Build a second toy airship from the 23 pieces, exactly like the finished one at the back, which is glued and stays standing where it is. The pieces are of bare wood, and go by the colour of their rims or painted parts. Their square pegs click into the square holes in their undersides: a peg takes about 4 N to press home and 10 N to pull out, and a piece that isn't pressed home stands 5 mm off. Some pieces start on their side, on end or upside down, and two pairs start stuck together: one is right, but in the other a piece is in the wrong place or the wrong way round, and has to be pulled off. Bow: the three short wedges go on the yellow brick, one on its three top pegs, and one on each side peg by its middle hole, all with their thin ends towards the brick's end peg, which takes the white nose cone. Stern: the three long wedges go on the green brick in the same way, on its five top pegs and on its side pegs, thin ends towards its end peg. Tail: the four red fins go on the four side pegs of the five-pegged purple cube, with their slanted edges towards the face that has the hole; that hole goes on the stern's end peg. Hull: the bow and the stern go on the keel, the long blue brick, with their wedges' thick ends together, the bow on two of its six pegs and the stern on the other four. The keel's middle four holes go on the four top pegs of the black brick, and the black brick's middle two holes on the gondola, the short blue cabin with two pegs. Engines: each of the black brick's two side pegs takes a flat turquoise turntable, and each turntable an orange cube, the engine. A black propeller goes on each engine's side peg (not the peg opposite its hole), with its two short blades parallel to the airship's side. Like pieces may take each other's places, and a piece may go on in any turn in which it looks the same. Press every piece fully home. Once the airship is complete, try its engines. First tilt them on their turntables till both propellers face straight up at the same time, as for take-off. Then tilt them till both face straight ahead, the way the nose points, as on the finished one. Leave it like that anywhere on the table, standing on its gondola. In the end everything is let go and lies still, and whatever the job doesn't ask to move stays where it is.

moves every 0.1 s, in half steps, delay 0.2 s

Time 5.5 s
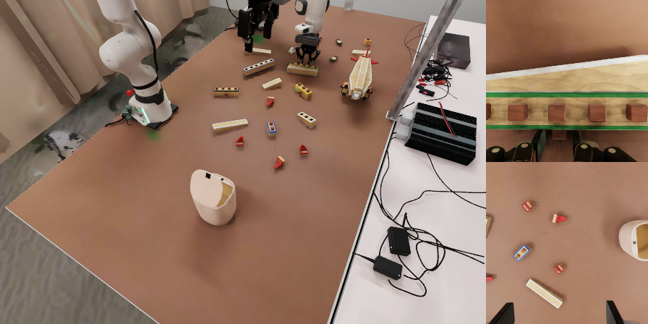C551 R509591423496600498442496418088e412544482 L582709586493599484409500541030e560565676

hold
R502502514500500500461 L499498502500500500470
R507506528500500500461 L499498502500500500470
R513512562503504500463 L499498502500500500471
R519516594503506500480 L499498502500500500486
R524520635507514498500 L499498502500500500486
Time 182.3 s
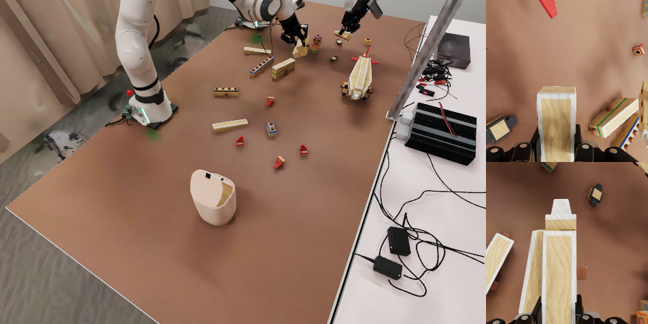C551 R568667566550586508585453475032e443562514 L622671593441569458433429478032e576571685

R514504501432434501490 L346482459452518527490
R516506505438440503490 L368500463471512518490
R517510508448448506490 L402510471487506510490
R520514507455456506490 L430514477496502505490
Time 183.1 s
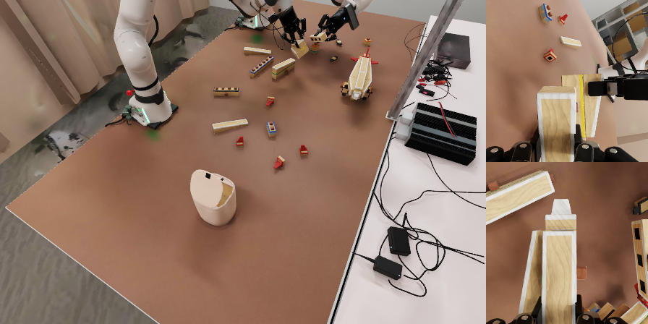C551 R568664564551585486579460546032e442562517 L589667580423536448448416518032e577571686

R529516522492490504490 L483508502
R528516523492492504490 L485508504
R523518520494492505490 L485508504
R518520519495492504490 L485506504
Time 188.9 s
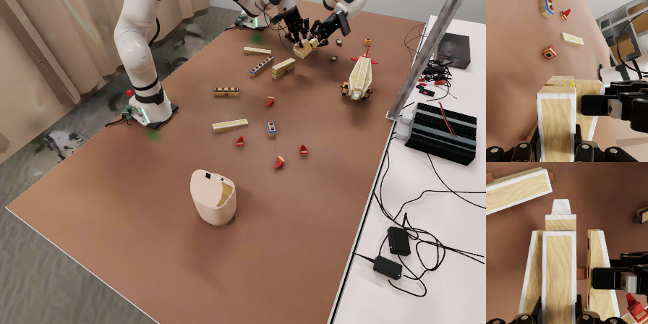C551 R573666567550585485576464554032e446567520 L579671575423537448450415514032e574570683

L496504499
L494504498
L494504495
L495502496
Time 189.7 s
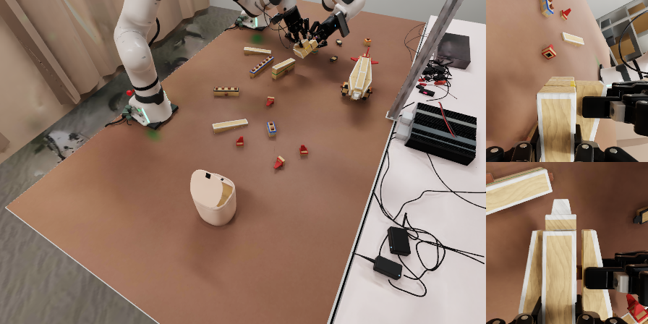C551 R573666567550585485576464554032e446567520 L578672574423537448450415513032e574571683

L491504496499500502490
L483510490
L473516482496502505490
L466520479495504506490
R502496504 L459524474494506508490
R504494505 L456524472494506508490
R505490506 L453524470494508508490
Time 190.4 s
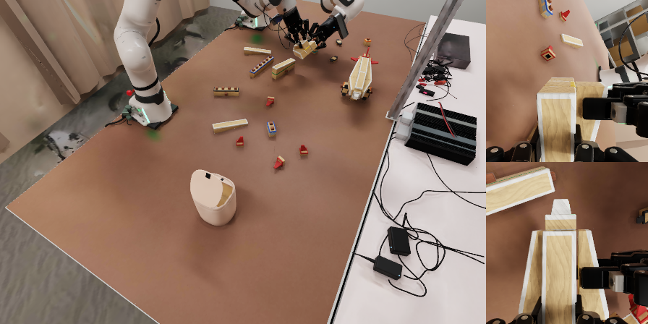C551 R572667566550585484577465554032e446567520 L576674573423535447451414514032e575572682

R510486510 L448524466494508508490
R513480512 L451518468495508506490
R516476515502500494490 L456514472496508505490
R520472517505498494490 L459508474499508504490
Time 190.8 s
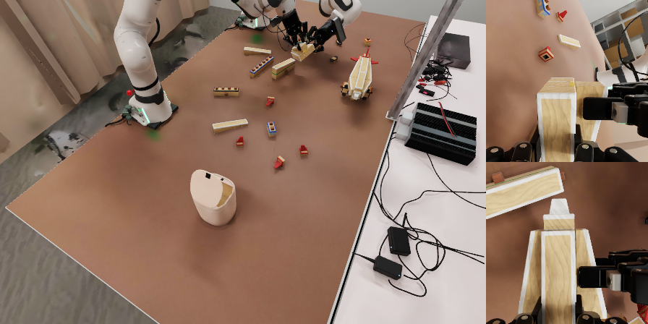C551 R570669565548586483578467554032e446567520 L574677571422532447453413516032e576574681

R522470521506498492490 L460506477499508504490
R522468521506498492490 L482494491501506498490
R522468521506498492490 L501480506504504495490
R522468521506498492490 L518470519506502492490
R522470521506498492490 L534460531510500487490
R514476521505498494490 L537460538511498488490
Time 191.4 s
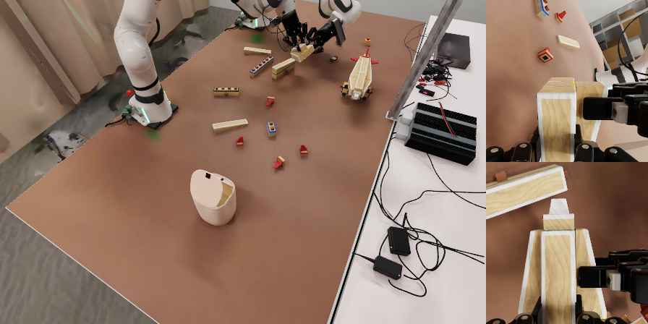C551 R570669564548586482578468554032e446567520 L574677571422532446453413517032e576575680

R506486519 L536464542513498490490
R496498515 L525478536512500491490
R490508507 L518488529509500494490
R486514502 L504502515507502498490
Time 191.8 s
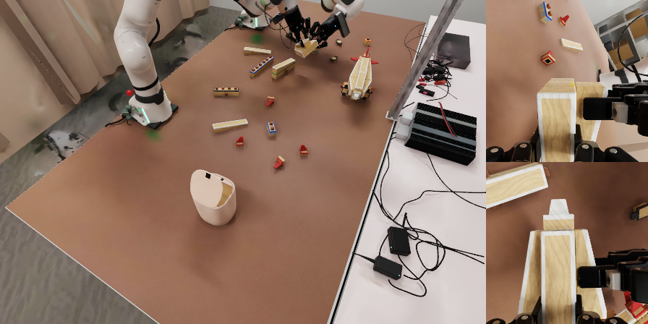C551 R574665566552584485576463553032e446567520 L578672573424536446449415515032e574571683

R487516498 L495510504504504501490
R486514495 L496508502
R490512493 L498506499
R493508492
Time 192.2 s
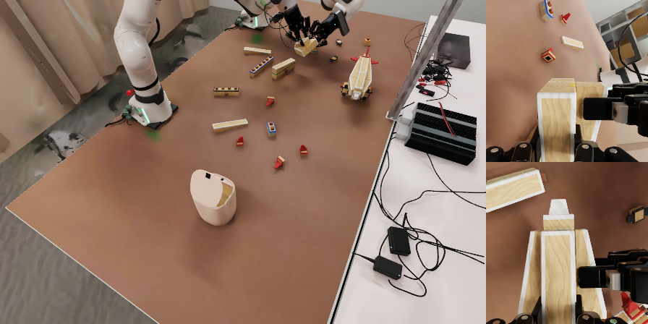C551 R574665568552585486576462553032e446567520 L578672574424536446449415514032e573569683

R496506492 L504500498
R497504490 L506498499
R499504492 L507498498
R499504492 L507498498
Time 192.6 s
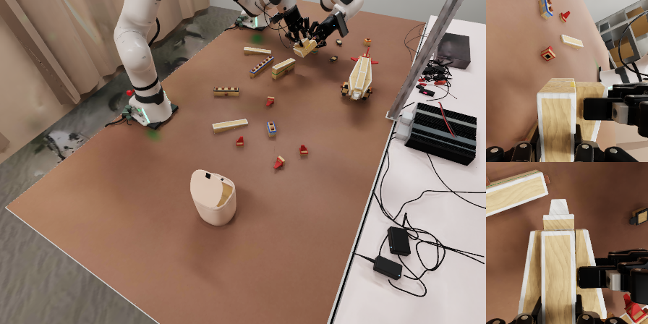C551 R573666568551585486576463553032e446567520 L577672575424536446450414514032e574570683

R499504492 L507498498
R499504492 L507498498
R498504493 L506498499
R498504493 L506498499
R498504493 L507496500
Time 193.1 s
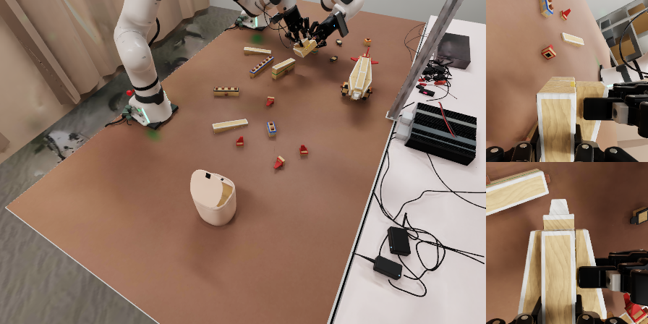C551 R573666568551585485576463554032e446567520 L577673574423537448449415514032e574570683

R499502494 L507496500
R498502496 L506496502
R498502496 L506496502
R498502496 L506496502
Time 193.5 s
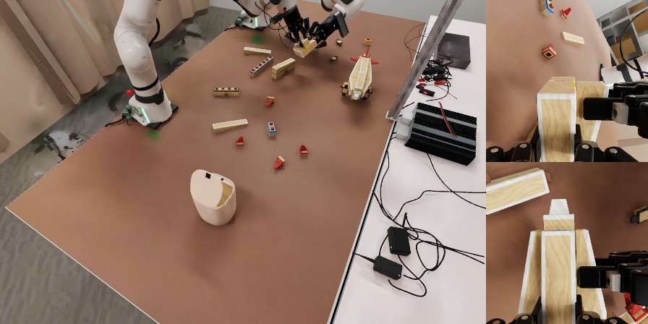C551 R573666567551585485576464554032e446567520 L577673574423538448449415514032e574570683

R498502496 L506496502
R498502496 L506496502
R498502496 L506496502
R498504496 L506496502
R497504498 L506498502
R497504498 L500502500
R497504498 L497506498
R497504498 L497506498499500502514
R497504498 L497506498499500502513
R497504498 L497506498499500502513
L496506499499500502507
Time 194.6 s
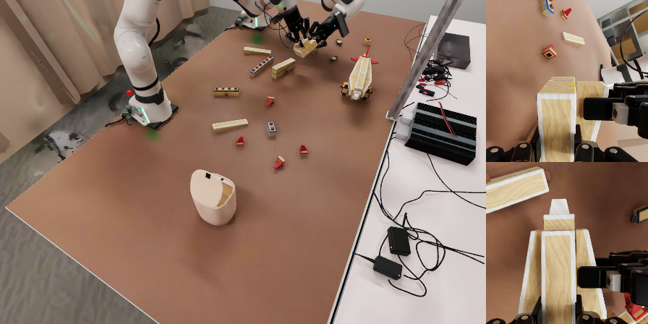C551 R573666567551585485576464554032e446567520 L577672574423538448449415513035e574570683

R508488506 L482510501
R516478509 L473514502
R516478509 L474514501
R514480508 L478510499
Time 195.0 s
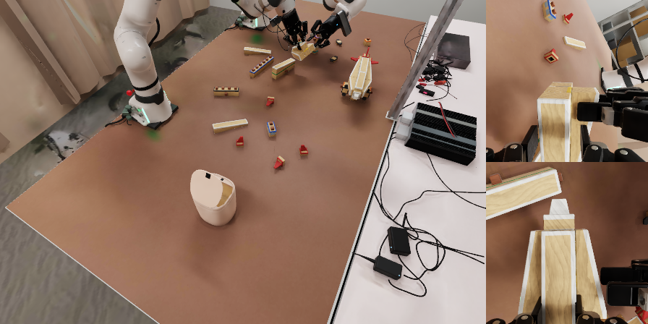C551 R571669566549586483577466554032e446567520 L580672574424537447449415513045e574571683

R510486507 L483504500
R505492504 L490500500
L496498502
L500498503
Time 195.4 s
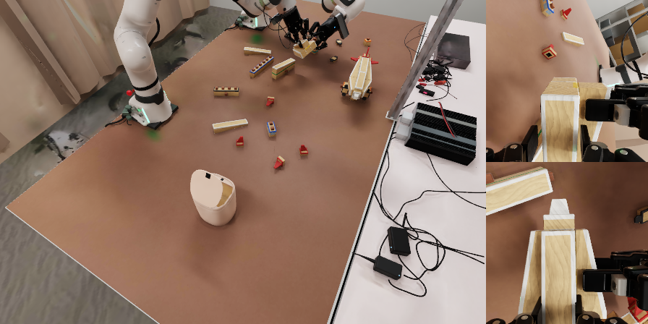C551 R572666567551585484576464554032e446567520 L577673573422537448451414513045e575572682

L502498504
L510494507
L518490513
L538480526
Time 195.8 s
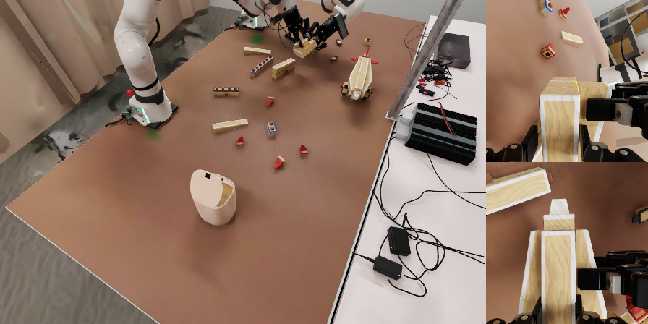C551 R573666567551585485576464554032e446567520 L577673573422536449450414514045e575572682

L556470539
R489504504 L567462550
R479506512 L572458557
R454510528505508504490 L558464549
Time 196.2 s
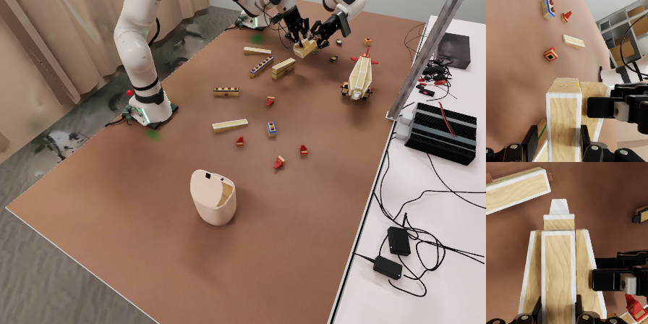C551 R573666567551585485576464554032e446566520 L581672575424536447450414513045e575571684

R429514542511516506490 L546474539504506498500
R399512554522534511490 L525486524504506498500
R376510562530548517490 L512494514504506498500
R363504562533560522490 L506496509506506499500
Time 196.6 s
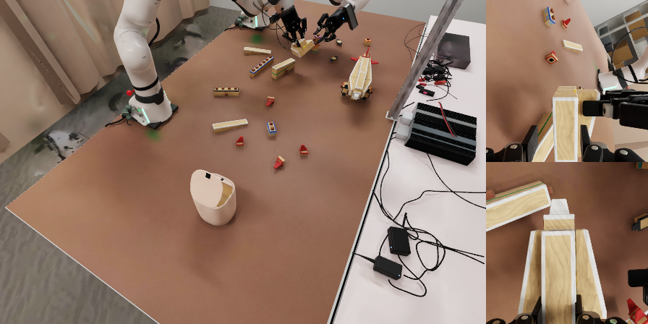C551 R569667572549586487578463550032e445566520 L590667581424536445450415514045e576569687

R359500562532564524490 L506498509506506499500
R358500559531568526490 L506498509506506499500
R361504558530570527490 L506498509506506499500
R364508558526572529490 L507496508504506501500
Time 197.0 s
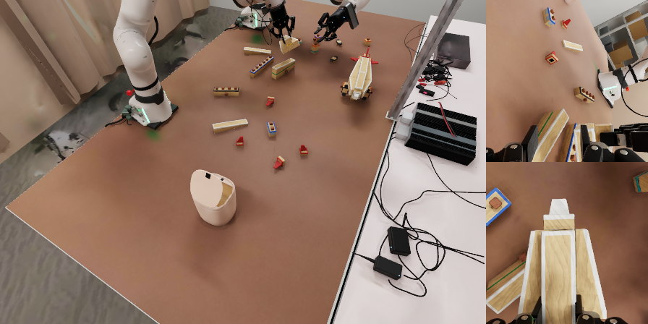C551 R551669584537592491592465520032e441563522 L590667582424536445450415514045e576569688

R367510558523572530490 L506498505
R372516557520572530490 L506500502
R376520555517572530490 L503504500
R386532549513570530490 L501506498
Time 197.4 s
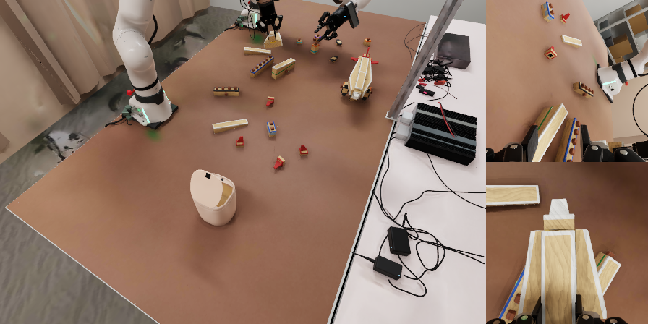C551 R533670594521598496596479482032e437561523 L590666583423537448450415514045e576569688

R394542545510570530490 L500506497
R419554532508552523490 L500506497
R444562521502536517490 L500504497
R467560510500520510490 L500502497
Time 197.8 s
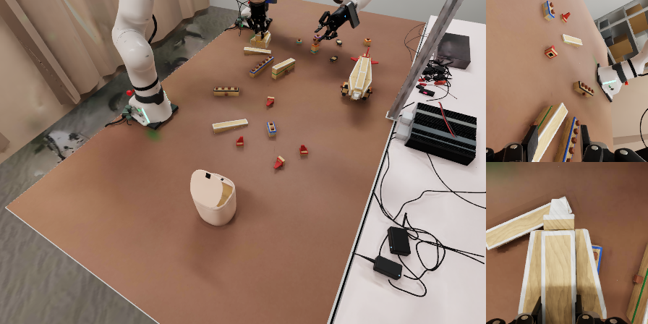C551 R517674603506600500586495449032e436561525 L591666583423537448450415514045e576569688

R483554510501514506490
R490542510502510504490
R490532510502508504490
R491520508500506503490
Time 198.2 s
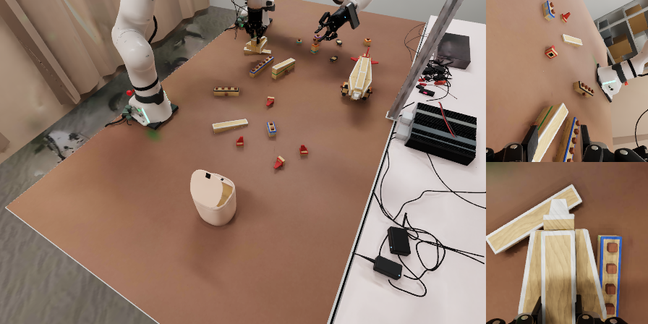C551 R513681603501600500581499442032e437562526 L591666583423537448450414514045e577570687

R492514507500506503490
R492510507500506503490
R492510507500506503490
R492508507500506503490
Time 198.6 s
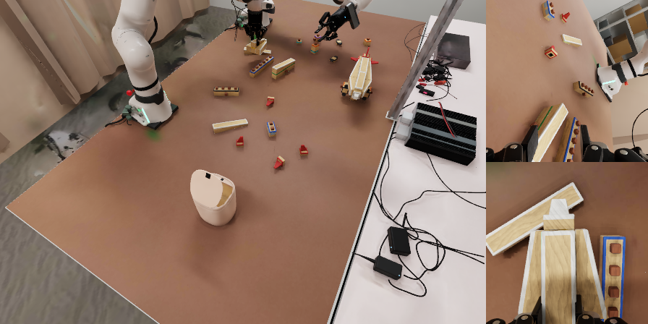C551 R513683604501600500581499441032e438563527 L591666583423537448450414514045e577570687

R492510507500506503490
R492508507
R495508506
R496504505
hold
R503498502
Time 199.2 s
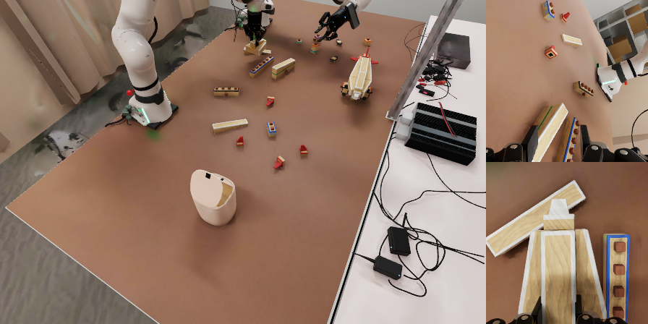C551 R512684604499600500579500439032e438564527 L591666583423537448450414514045e577570687

R504498501
R506498499
R504498501
R503498502
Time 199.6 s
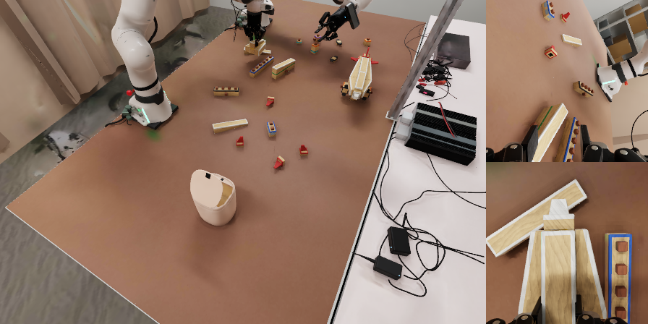C551 R511684604499600500579500439032e438564527 L591666583423537448450414514045e577570687

hold
hold
hold
hold
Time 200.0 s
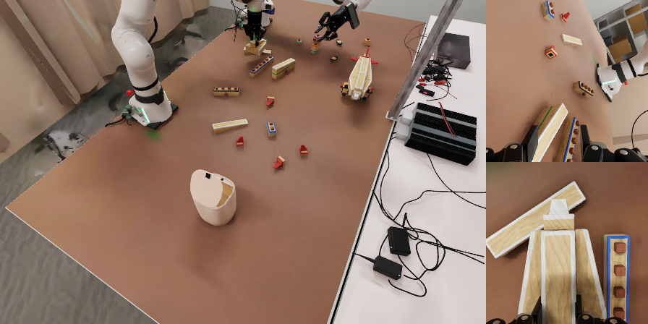C551 R512684605500600500579500439032e438564528 L591666583423537448450414514045e577570687

hold
R509500494
R517500490
R539494482
R558490473501500498490
R576486465
R587486458
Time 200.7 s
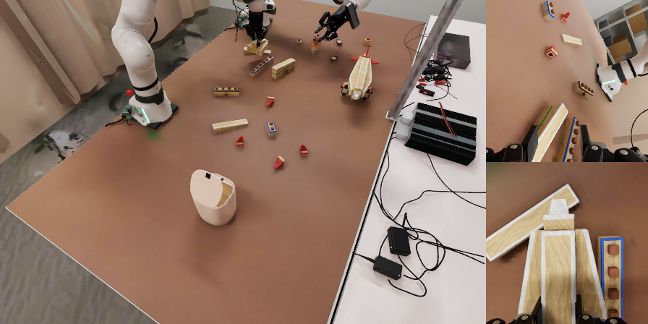C551 R515684604501600500578499438032e439565527 L591666583423537448450414514045e577570687

R576498462
R563510470502494501490
R535522484502494501490
R516528492500494503490
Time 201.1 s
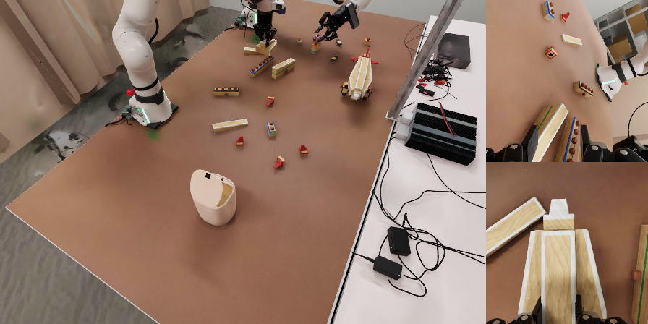C551 R527682598502600501577499437032e443567526 L591666583423537448450414514045e577570687

R506522499502494501490
R504516501502494501490
R506508499503494500490
R506502499503494500490
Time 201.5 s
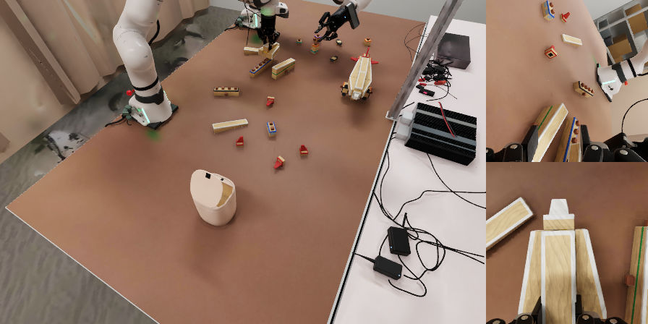C551 R529686597501600500577499436032e445570527 L591666583423537448450414514045e577570687

R506498499503494500490
R504498498503494500490
R504498498503492500490
R504498498503492500490
R504498498
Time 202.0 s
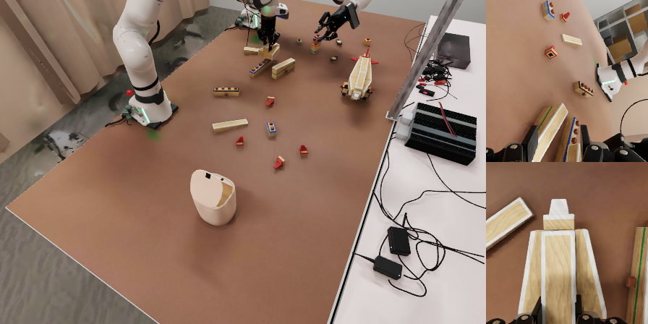C551 R529687597501600501577499437032e446570527 L591666583423537448450414514045e577570687

hold
hold
hold
hold
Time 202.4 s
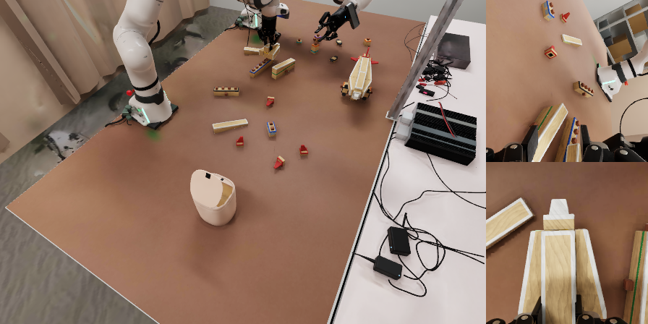C551 R530686597501600502579500439032e446570526 L591666583423537448450414514045e577570687

hold
hold
hold
hold
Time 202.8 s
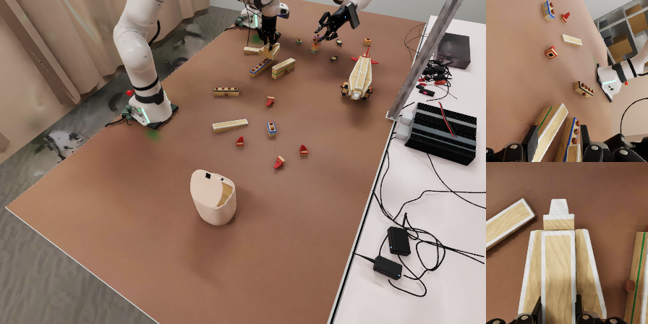C551 R530686597501600502579500439032e446570526 L591666583423537448450414514045e577570687

hold
R500504497
R500508497497502500490
R500510497
R500510497
R501506498
R501504498
R503502500
